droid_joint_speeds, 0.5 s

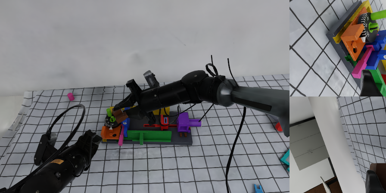R joints 35 119 -87 79 46 0, 355 119 175, 5 90 -44, -30 -41 -86, 22. L joints -27 65 -16 -54 -13 -25, 273 194 128, 77 -22 -60, 44 -48 76, 32. Camera 24 39 577, 69 2 -72, -1 -100 -4

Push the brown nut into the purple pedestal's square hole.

[0.00, 0.00, -0.01, -0.01, 0.01, 0.01, 1.00, -0.46, -0.03, 0.17, -0.03, -0.57, -0.85, 0.69]
